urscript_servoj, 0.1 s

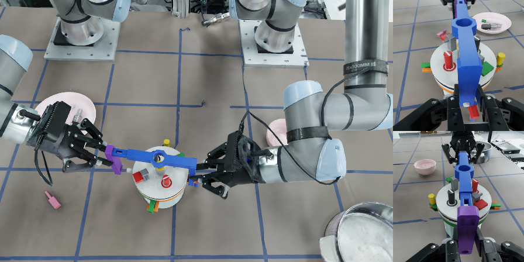R joints 76 -71 110 -119 -36 -104, 586 -161 169, 10 81 -57, 99 -12 0, 26. L joints -88 -122 -91 -73 38 -250, 617 52 151, -13 -79 -60, -99 17 -1, 27. Camera 876 14 801, -50 5 -86, 1 100 5
servoj([1.3203, -1.2396, 1.9128, -2.0793, -0.6268, -1.8103]) # right
rq_move(179) # right
servoj([-1.5382, -2.1279, -1.5844, -1.2714, 0.6703, -4.3584]) # left
rq_move(178) # left

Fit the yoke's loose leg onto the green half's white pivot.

servoj([1.3277, -1.2379, 1.9138, -2.0914, -0.6254, -1.7987]) # right
rq_move(254) # right
rq_move(254) # left
